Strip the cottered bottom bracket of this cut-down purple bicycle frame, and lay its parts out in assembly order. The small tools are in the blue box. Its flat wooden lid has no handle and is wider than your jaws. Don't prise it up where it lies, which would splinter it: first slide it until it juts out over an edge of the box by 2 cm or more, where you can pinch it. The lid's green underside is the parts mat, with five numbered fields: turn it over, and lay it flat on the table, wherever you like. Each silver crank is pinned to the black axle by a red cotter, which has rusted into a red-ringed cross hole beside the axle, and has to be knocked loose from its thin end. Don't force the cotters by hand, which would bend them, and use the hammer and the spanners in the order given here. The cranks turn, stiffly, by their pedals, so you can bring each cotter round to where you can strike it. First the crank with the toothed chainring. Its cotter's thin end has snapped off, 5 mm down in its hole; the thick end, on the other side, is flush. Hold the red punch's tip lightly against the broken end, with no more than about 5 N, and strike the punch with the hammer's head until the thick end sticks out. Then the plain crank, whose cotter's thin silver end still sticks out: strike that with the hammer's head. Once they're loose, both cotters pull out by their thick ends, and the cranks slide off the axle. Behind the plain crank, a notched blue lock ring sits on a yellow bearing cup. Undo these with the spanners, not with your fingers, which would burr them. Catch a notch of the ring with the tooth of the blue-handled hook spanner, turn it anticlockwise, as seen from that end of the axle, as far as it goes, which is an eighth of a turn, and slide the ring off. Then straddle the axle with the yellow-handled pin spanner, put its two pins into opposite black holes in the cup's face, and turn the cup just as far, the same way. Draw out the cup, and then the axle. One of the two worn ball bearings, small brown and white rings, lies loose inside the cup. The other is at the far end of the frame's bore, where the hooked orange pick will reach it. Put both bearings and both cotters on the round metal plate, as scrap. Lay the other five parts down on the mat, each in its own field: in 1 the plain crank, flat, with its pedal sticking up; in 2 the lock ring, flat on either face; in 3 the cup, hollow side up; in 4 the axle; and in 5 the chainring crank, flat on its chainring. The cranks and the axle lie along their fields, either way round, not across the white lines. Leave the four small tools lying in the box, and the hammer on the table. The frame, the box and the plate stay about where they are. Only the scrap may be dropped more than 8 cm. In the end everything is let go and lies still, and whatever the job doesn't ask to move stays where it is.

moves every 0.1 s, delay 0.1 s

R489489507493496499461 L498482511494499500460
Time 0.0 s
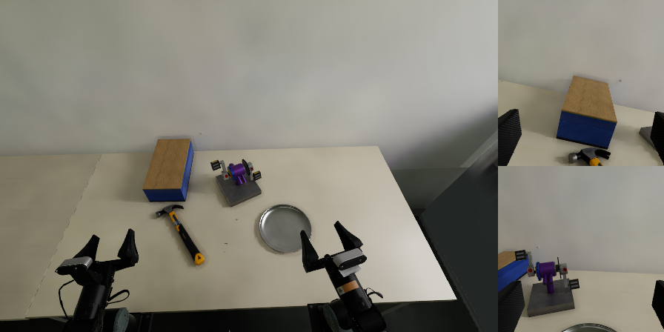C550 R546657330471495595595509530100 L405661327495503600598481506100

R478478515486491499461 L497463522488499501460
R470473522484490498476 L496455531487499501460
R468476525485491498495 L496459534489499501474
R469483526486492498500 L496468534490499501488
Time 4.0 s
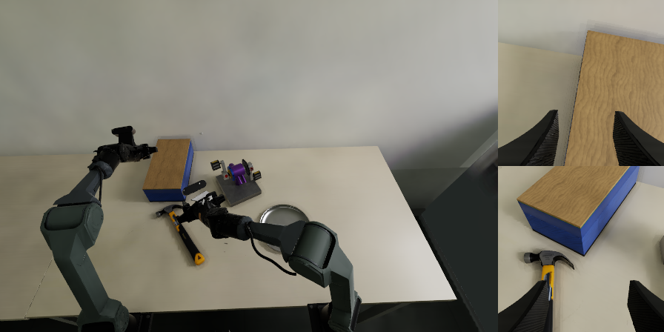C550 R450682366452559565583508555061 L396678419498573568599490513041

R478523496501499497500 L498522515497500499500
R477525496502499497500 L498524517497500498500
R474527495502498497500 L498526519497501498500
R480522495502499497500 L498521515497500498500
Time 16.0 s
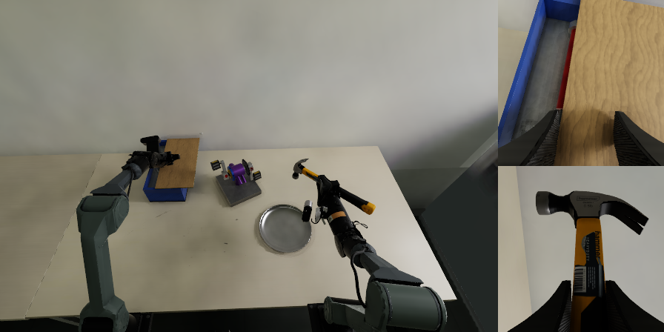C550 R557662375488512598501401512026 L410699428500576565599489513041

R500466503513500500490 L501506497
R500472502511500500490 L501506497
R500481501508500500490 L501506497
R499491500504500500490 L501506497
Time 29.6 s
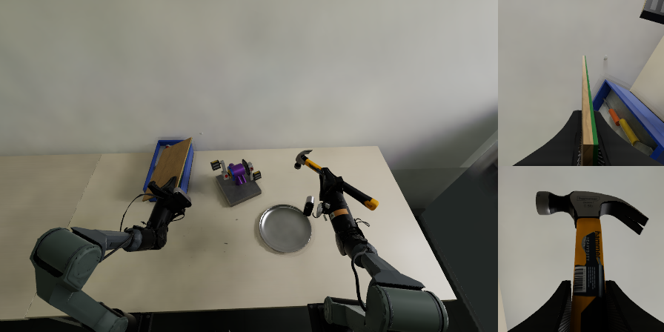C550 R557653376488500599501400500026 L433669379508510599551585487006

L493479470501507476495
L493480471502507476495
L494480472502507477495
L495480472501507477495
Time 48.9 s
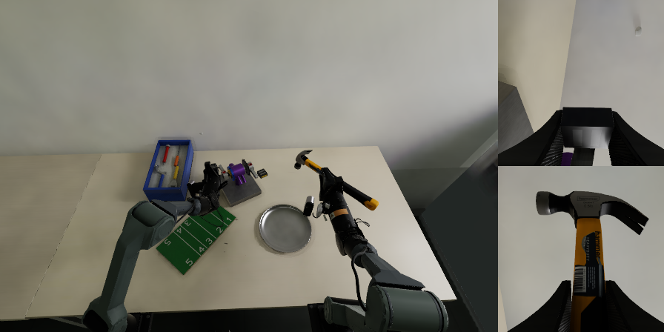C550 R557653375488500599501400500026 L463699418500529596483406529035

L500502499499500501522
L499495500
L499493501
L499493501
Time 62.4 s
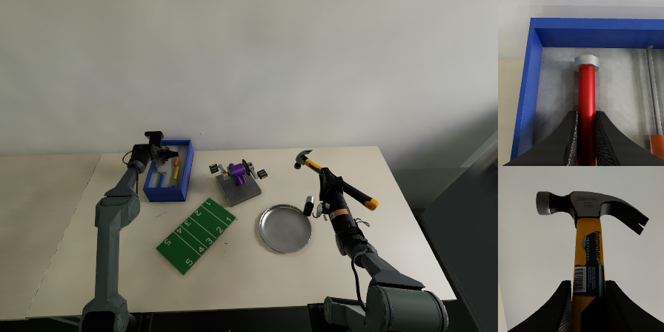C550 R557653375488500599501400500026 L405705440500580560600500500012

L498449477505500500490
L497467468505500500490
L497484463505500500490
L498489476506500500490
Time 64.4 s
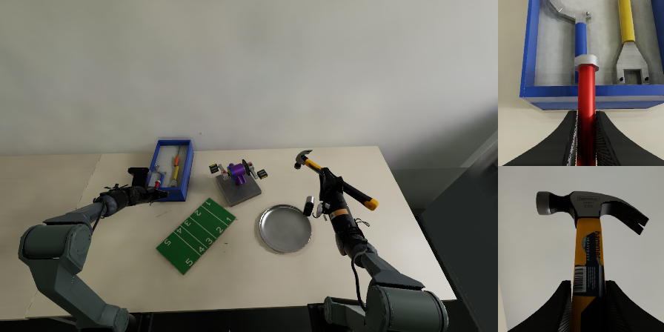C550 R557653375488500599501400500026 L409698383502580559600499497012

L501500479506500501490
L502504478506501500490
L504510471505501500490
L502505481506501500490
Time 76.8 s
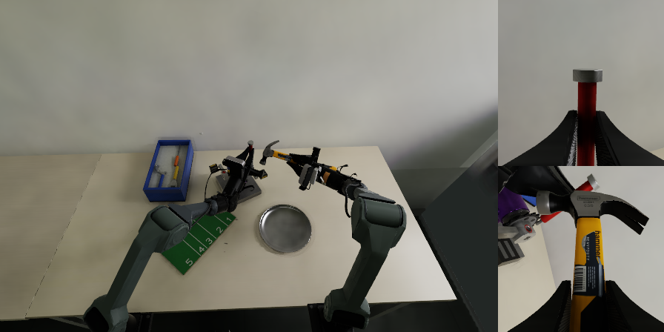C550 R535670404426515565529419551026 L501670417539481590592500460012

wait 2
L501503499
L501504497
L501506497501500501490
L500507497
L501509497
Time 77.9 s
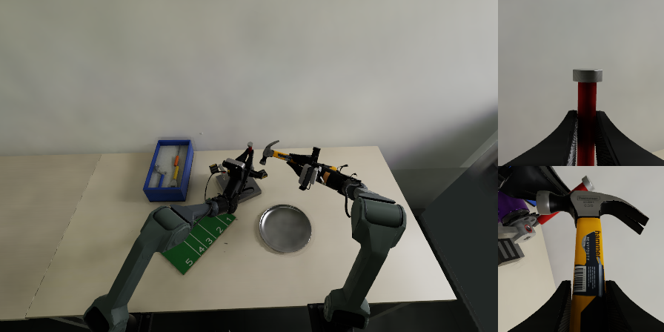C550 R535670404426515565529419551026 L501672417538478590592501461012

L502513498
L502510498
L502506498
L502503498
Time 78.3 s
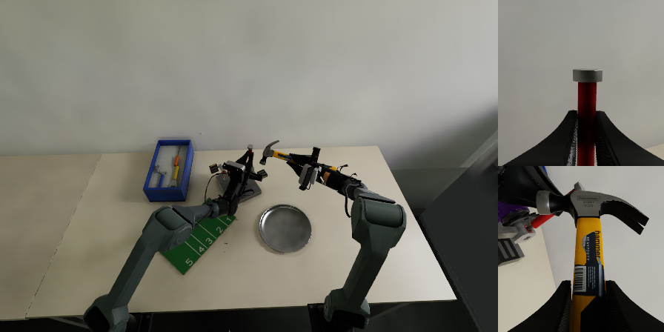C550 R535670404426515565529419551026 L501675416538479590592502461012

L502503498
L502502498
L502502498
L501502498
L501502499
L500502500
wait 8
R503492500506505497490 L500502500
R506485501511509494490 L500502500
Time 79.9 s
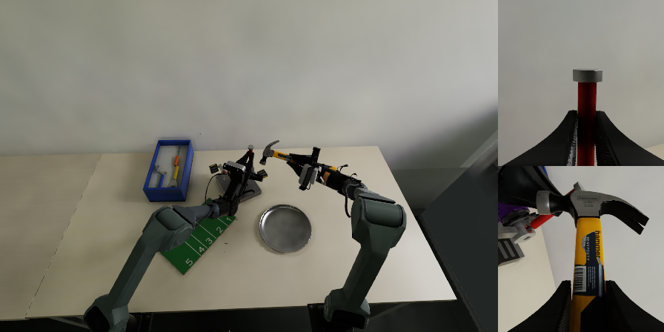C550 R535669404427515566529419551026 L501675416539479590592502461012

R505479499515512491490 L500502500
R503477498517513491490 L500502500
R496476497517513490490 L500502500
R491476496517512490490 L500502500
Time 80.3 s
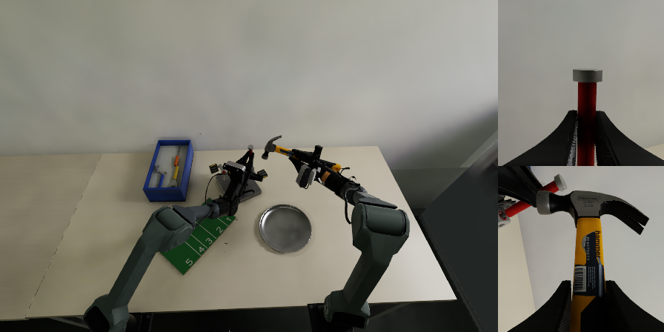C550 R537662405438509578527409531026 L501675416539479590592502461012

R484474496517512489490 L500502500
R480472495517512489490
R477470496515512488490
R477471497513512489490
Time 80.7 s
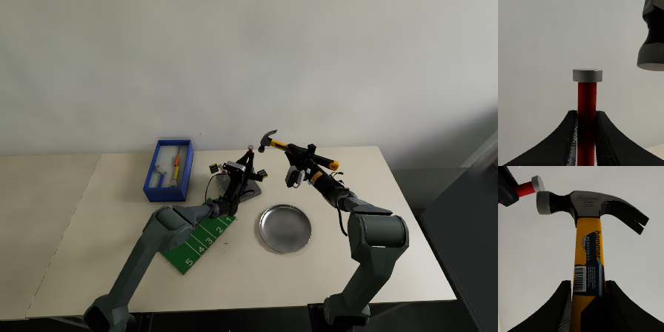C550 R532655404448502586520403514026 L501675416539479590592502461012

R482477498510509491490
R485482498508507493490
R486485498507505494490
R487485498506504494490
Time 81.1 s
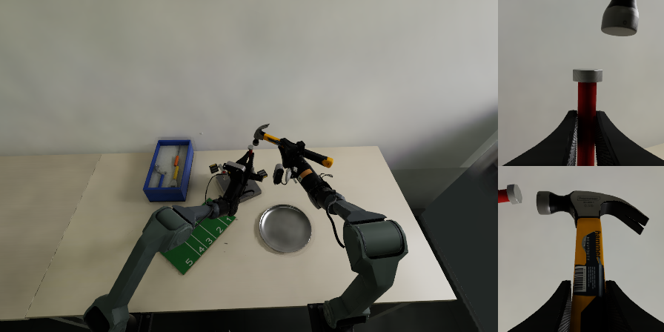C550 R526649404459498591511401503026 L501675416539479590592502461012

R486484498506502495490
R488483498507501496490
R489482498507500496490
R489481498507500496490
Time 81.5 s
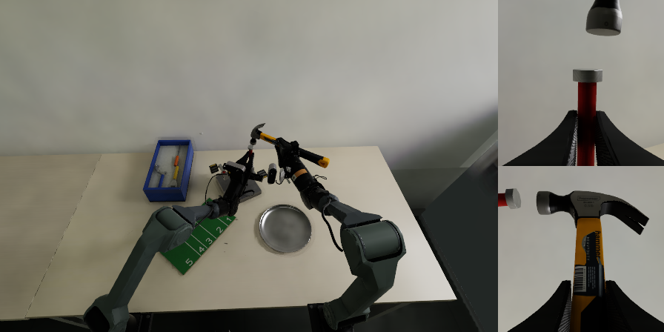C550 R523648404462498593507400501026 L501675416539479590592502461012

R489481498507500496490
R489480498507500497490
R491482498507500497490
R493484498506499498490
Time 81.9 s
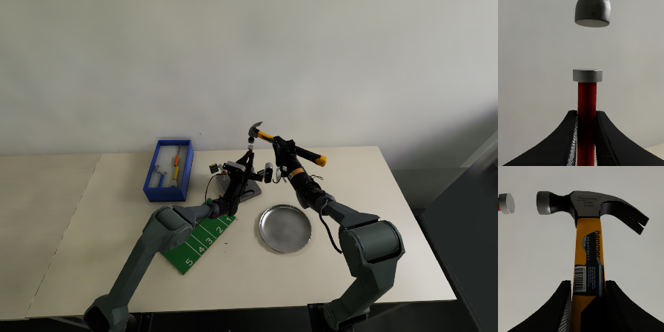C550 R521647404464497593505400499026 L501675416539479590592502461012

R495485498506499498490
R495486498506498498490
R495486498505498498490
R495486498505498499490
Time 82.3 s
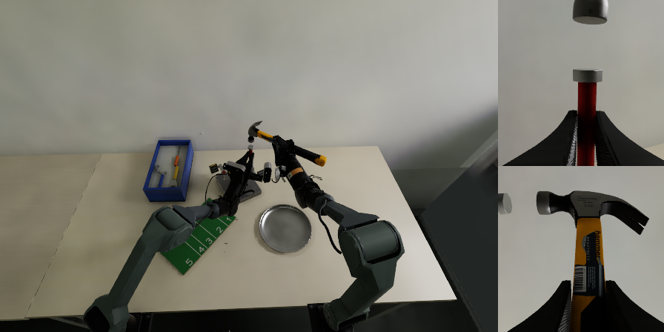C550 R520646404465497593505400498026 L501675416539479590592502461012

R496488498505498499490
R496491498504498499490
R497495498503499499490
R498497499
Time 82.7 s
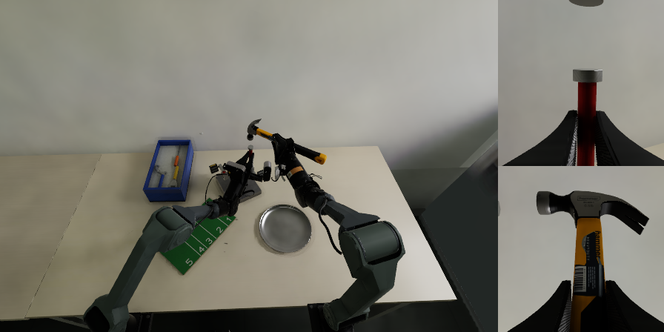C550 R519643404463494593504400495026 L501675416539479590592502461012

hold
hold
hold
hold
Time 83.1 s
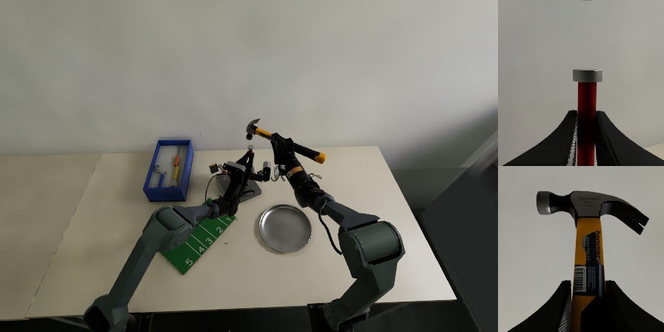C550 R519643404463493593504400494026 L501675416539479590592502461012

R500531503494501498490
R498563506488501495490
R499558505488501496490 L500502500
R500545502489501497490 L500503500
R502494496500501501490 L500503500
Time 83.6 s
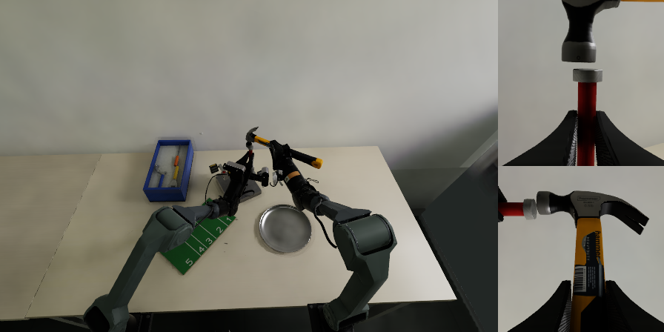C550 R518654405463500593501400500026 L501676416539479590592502461012

R504458492508501502490
R504462493507501502490
R503475497505501502490
R502494500
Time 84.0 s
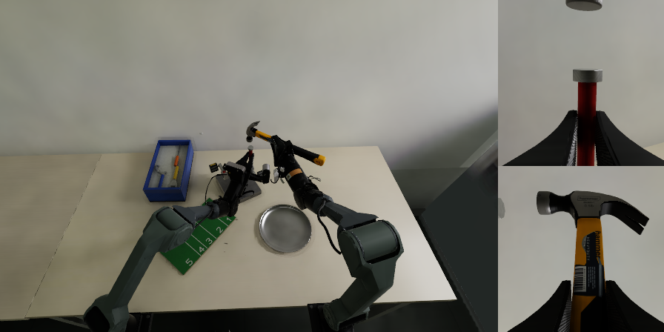C550 R519642403464490593503400491026 L501676416539479590592502461012

R501507501
R501508501
R501508501
R500508501
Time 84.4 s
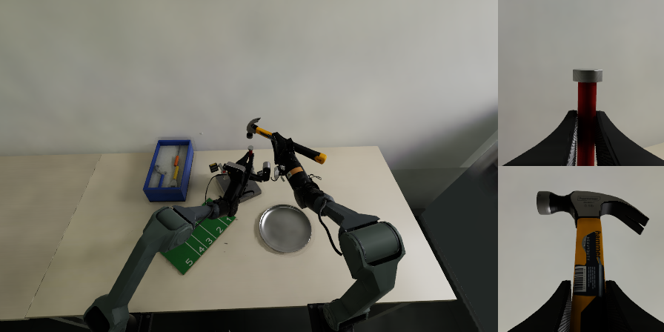C550 R519641403464490593504401491026 L501676416539479590592502461012

R500508501
R500507500
R499536503492500497490
R498565506486500495490
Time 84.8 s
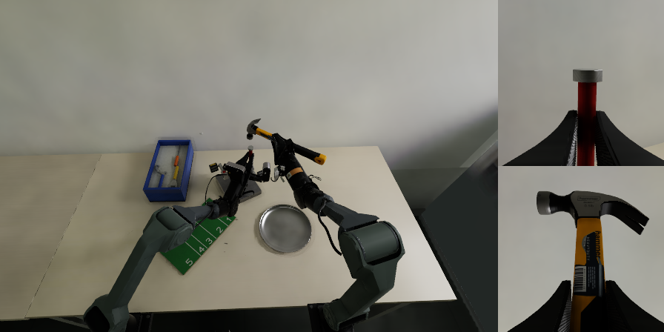C550 R519644403464492593503400493026 L501676416539479590592502461012

R498556506488500496490 L500501500
R499534503493500498490 L500503500
R501483496504499501490 L500497500
R502452492510499502490 L500496500
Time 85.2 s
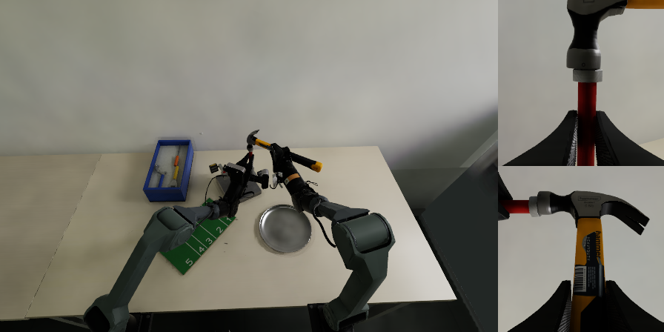C550 R519656405464501593501400502026 L501678416539480590592502461012

R502456493509499502490 L500496500
R501465495508500502490 L500496500
R500480498505500501490 L500496500
R501490500 L500496500
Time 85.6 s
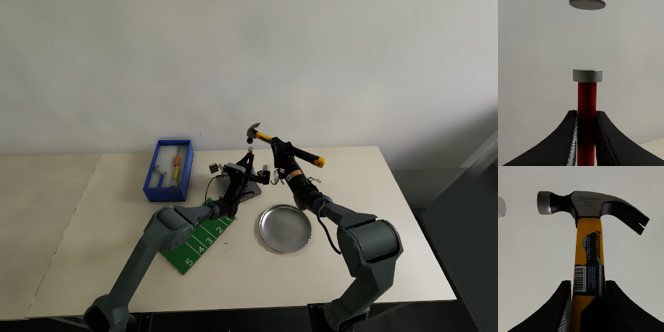C550 R519646403464495593503400495026 L501678416539480590592502461012

R500491500 L500496500
R500492500 L500496500
R500492500 L500496500
R500493500 L500497500
R500494500 L500497500
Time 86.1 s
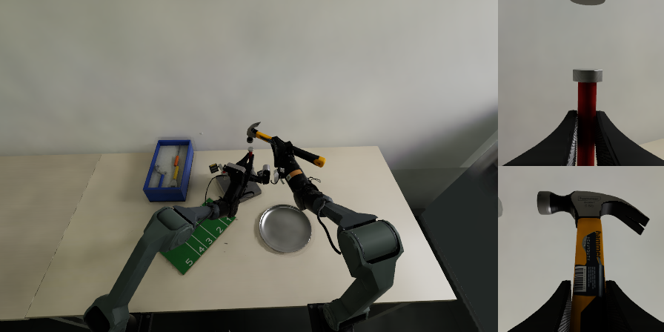C550 R519646403464494593503400495026 L501678416539480590592502461012

R500496500 L500497500
L500497500
L500497500
L500498500
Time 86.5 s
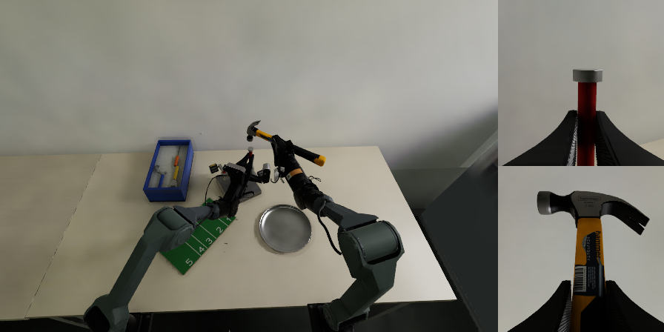C550 R519644403464493593503400494026 L501678416539480590592502461012

L500498499
L500498500
L500498500
L500498499
hold
R512504491499502500490 L500495500501500500507
R524507482499505500490 L500491499
R533510475498506500490 L499488499
R528509481498506500490 L499488499
R529510481497506500490 L499486499
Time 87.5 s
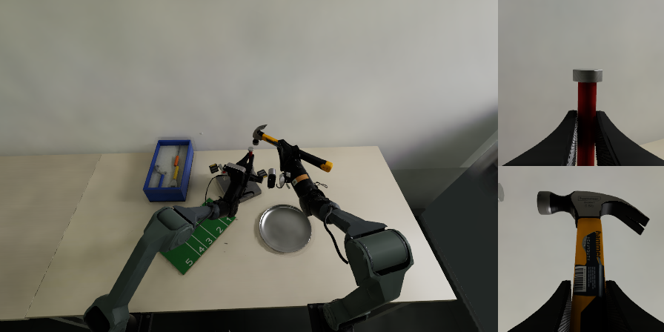C550 R527646397469494595503400495026 L501677416539479590592502461013

R530511478497506500490 L499483499
R533513473497506499490 L499482499
R524512481497505499490 L499486499
R523512481497505499490 L499483499
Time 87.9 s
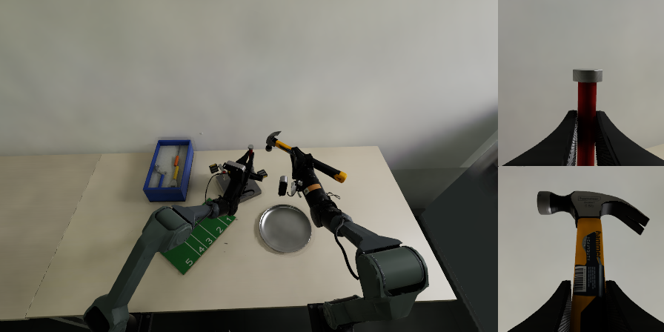C550 R537647390476496597502400497026 L501673416539479590592502461013

R526513479497505499490 L499480499
R531516474496506500490 L499476498
R524514481496505500490 L499480498
R523514481496504500490 L489480497494500502500
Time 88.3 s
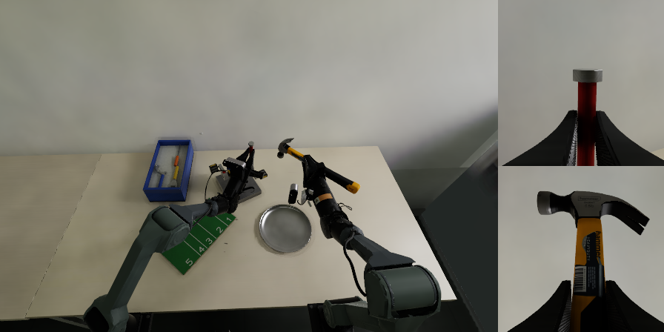C550 R545649384481498598501400498026 L502669416539478589592503460013

R526515479496505499490 L479480496490501504500
R531518474495506499490 L472477496487501505500
R523517481495504500490 L475480500490500503500
R511515490495502501490 L469482502489499504500
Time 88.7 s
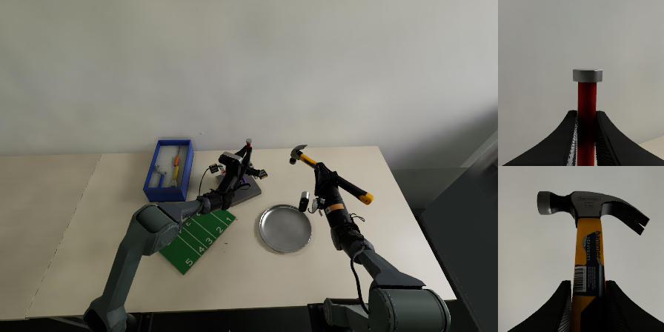C550 R554650377487498599500400498026 L498664413542489590591502458013

R503512497496500501490 L464483502487500505500
R500511499496500500490 L461484501485500505500
R500512499496500500490 L457484504486498504500
R500512499496500500490 L454487506486497504500
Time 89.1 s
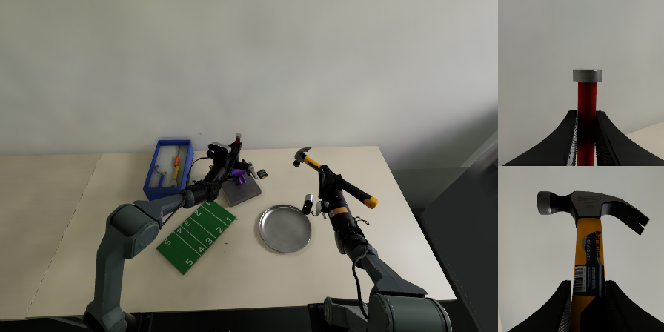C550 R556650375488499599501400499026 L486658414542506591591501458013

R500510500497500500490 L452491507486497505500
R500508500 L465494505489498503500
R500505501 L465497506490497503500
R500503501 L461499507489495503500
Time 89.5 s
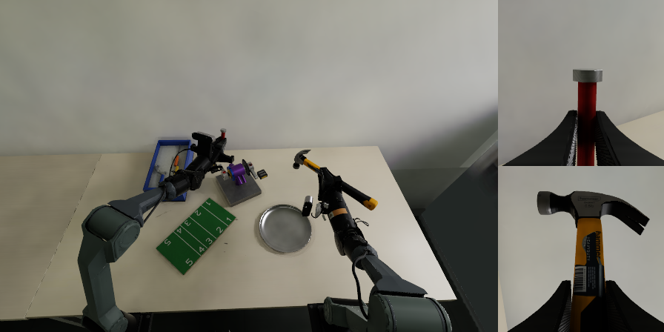C550 R556653375488501599501400501026 L474657416538520590592499461013

L457498509488495504500
L466494507492496502500
L465494508492495502500
L461497510491494502500
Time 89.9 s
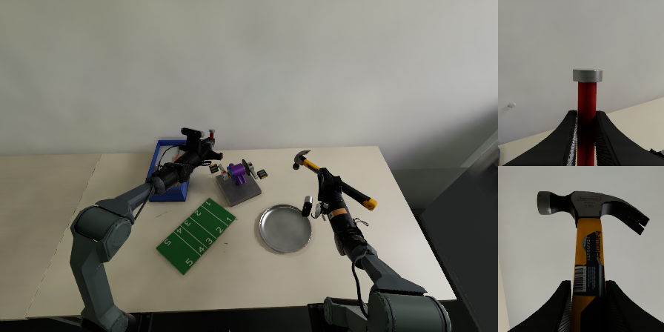C550 R556653375488502599501400502026 L463660418533532589594498466013

L458501511489494503500
L466498508492494501500
L466501508492494501500
L463505509491494502500
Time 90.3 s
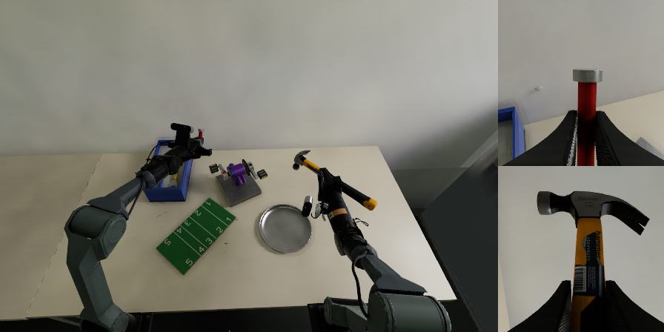C550 R556653375488502599501400502026 L453662420528542586596498471013

L459509510489493503500
L467509508491494502500
L467514507490494502500
L465517508489494502500
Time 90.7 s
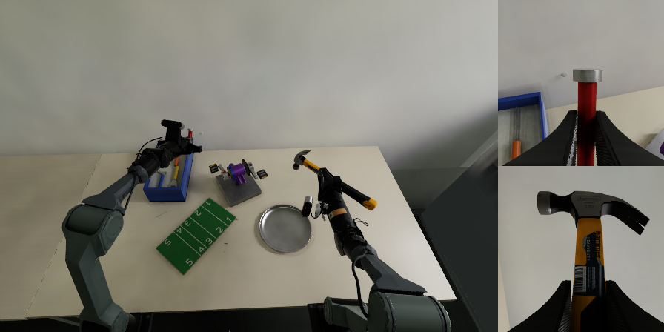C550 R556653375488502599501400502026 L442664423521551583597498477013

L461519510487493502500
L469514507490495502500
L468515507490494501500
L466517507489494502500
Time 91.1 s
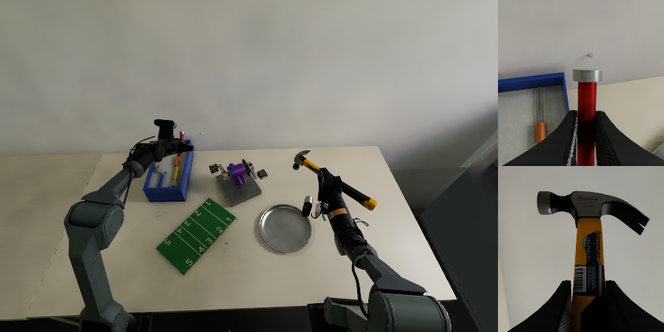C550 R556653375488502599501400502026 L432670425515561578598498482013

L462521509488493502500
L470515505491494501500
L470517507491494501500
L469518511491494501500
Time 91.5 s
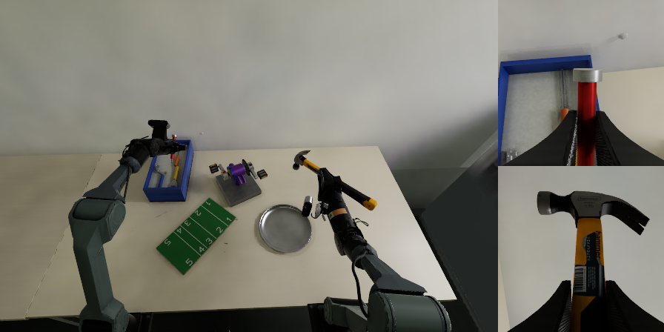C550 R556653375488502599501400502026 L422677428509570571599498489013

L466522513490493502500
L473517508492494501500
L472518509493494501500
L472519513493494501500
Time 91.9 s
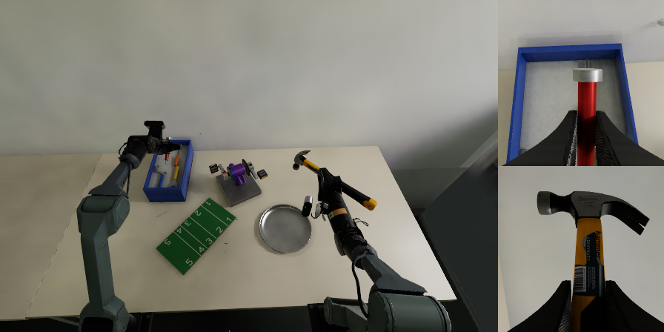C550 R556653375488502599501400502026 L415683431504576565600499494013

L469522517492493501500
L475517510494494500500
L483519508496496500500
L491520511
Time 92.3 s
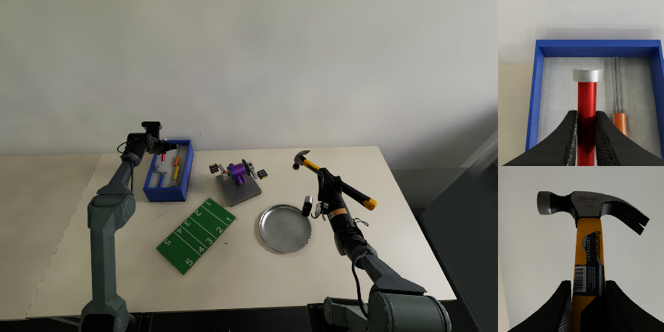C550 R556653375488502599501400502026 L407691436500580560600500499013

L495520511
L496521507
L496517505
L496510506
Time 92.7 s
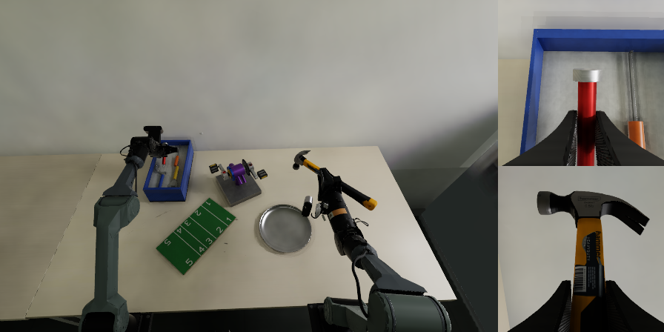C550 R556653375488502599501400502026 L406699439500581558600500500013

L496505507
L496505507
L496508505
L496510504
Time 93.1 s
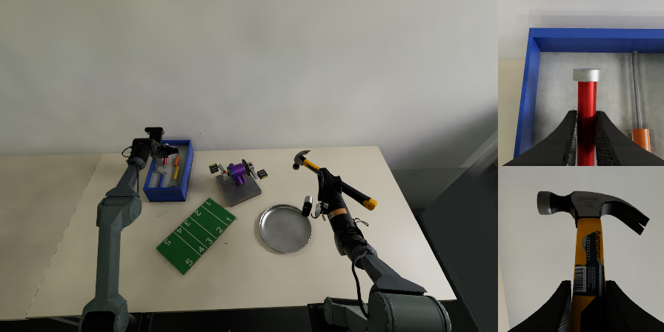C550 R556653375488502599501400502026 L406701441500580559600500500013

L496512503
L496514502
L496517502
L496518501
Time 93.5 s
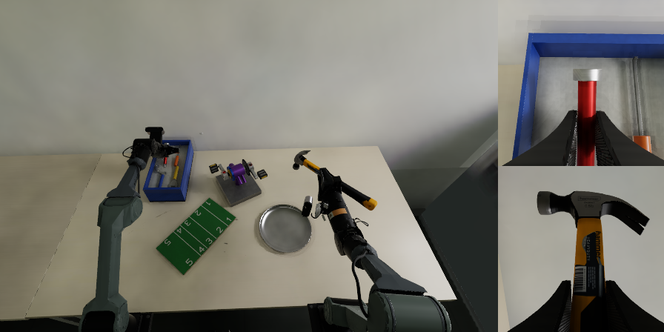C550 R556653375488502599501400502026 L406702442500579561600500500013

L496517500
L496515499
L496513499
L496513498
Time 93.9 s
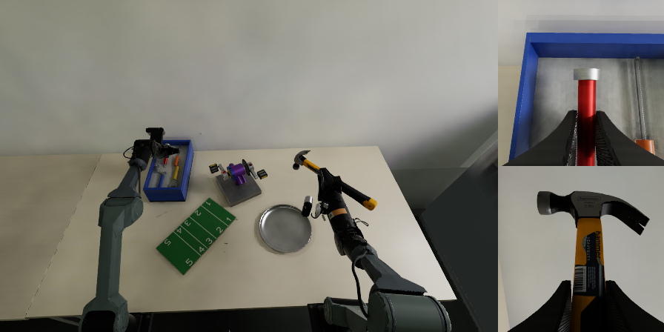C550 R556653375488502599501400502026 L406703442500579561600500500013

L496512498
L497511498
L498511498
L499509497
